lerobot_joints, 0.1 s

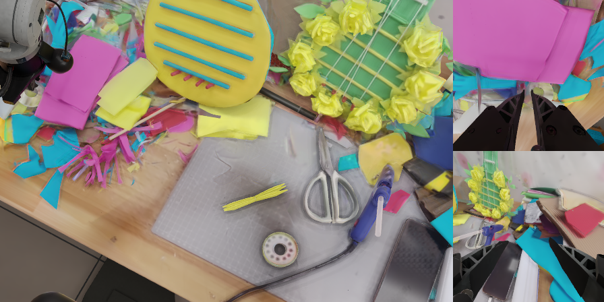R joints -119 -78 124 -134 -5 48 51, 358 -303 163, 77 21 -60, 28 -96 2, 82. L joints 152 37 -96 -91 -46 24 -26, 341 475 28, 2 24 -97, -95 -29 -9, 15. Camera 114 -21 811, 31 16 -94, 45 -89 0
{"right_j1.pos": -119.4, "right_j2.pos": -78.1, "right_j3.pos": 124.2, "right_j4.pos": -133.5, "right_j5.pos": -4.8, "right_j6.pos": 48.1, "right_j7.pos": 51.2, "right_grip.pos": 100, "left_j1.pos": 152.2, "left_j2.pos": 37.4, "left_j3.pos": -95.7, "left_j4.pos": -91.4, "left_j5.pos": -46.3, "left_j6.pos": 24.3, "left_j7.pos": -26.2, "left_grip.pos": 19}

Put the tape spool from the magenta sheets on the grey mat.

{"right_j1.pos": -119.4, "right_j2.pos": -78.1, "right_j3.pos": 124.2, "right_j4.pos": -133.5, "right_j5.pos": -4.8, "right_j6.pos": 48.1, "right_j7.pos": 51.2, "right_grip.pos": 100, "left_j1.pos": 149.5, "left_j2.pos": 36.5, "left_j3.pos": -93.5, "left_j4.pos": -90.6, "left_j5.pos": -45.0, "left_j6.pos": 22.5, "left_j7.pos": -27.8, "left_grip.pos": 0}
